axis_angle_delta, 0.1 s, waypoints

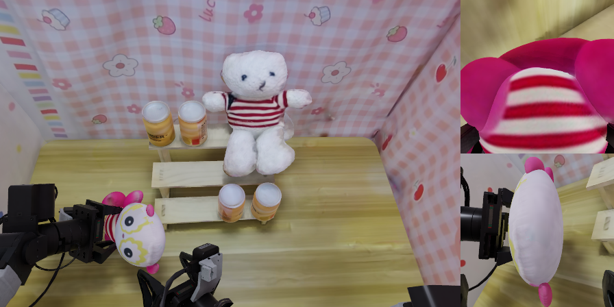R 120 91 180, 71 67 -21, 45 -66 -60, 94. L 220 211 118, 41 -56 -72, 83 -10 55, 69. Camera 1 -1 758, 54 -5 -84, -3 -100 4

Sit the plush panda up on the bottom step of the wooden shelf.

right position: 2.5 1.6 -0.3; rotation: -0.78 -0.32 0.54 0.7
left rotation: 0.78 0.00 0.63 0.2; gripper: 3.0
